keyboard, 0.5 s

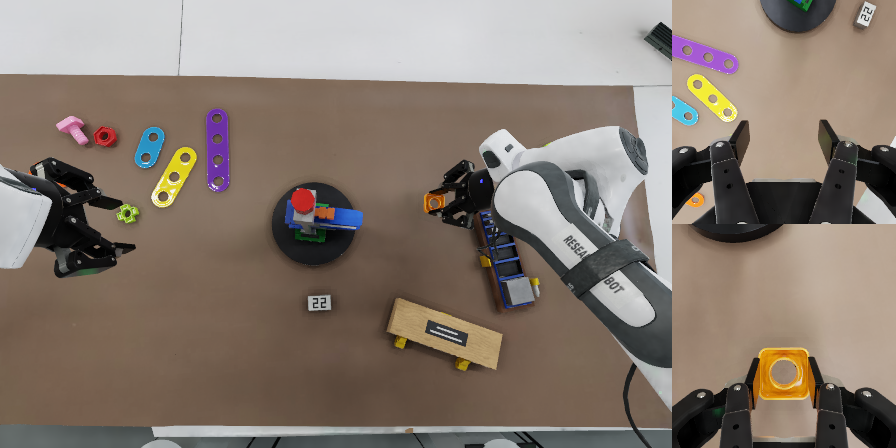R 230 701 159, -47 89 -1, 11 7 99, 42. L -292 468 69, 18 98 1, 38 -6 -93, 66. Camera 765, 2 99 16, 100 -2 0

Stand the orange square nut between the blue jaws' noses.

R> a29 r8 s23 k16 e28 j7 x41
